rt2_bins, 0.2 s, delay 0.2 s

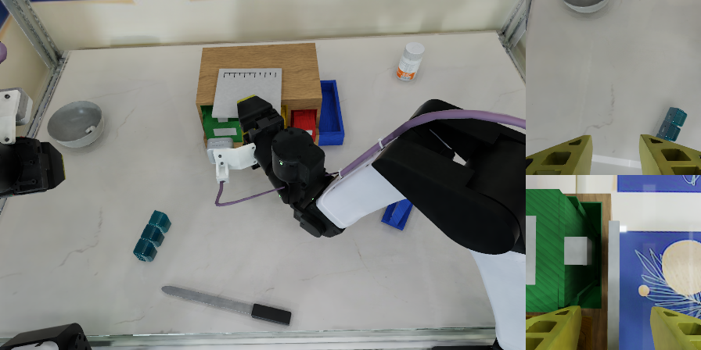R 413 67 127, 89 46 0, 0 0 100, 43. L 238 342 211, 49 8 -87, 15 -99 0, 29. Camera -41 14 619, 54 4 -84, -1 -100 -5

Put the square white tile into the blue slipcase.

0 128 128 128 128 128 128 212 128 128 128 128 128 128 173
